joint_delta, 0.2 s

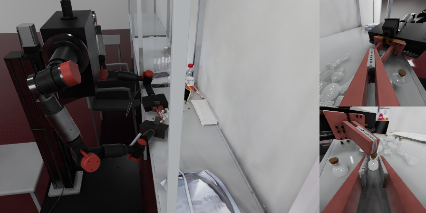R joints 108 -85 -126 -54 113 34 -109, 391 -4 16, 45 85 -27, 88 -47 0, 16. L joints -94 -112 86 -75 -57 76 99, 390 9 43, 16 -96 -22, -99 -17 0, 0. Camera 218 -1068 844, 13 82 -56, 99 -15 0

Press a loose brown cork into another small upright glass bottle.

R500500500500500500500492 L504500498505495492513500
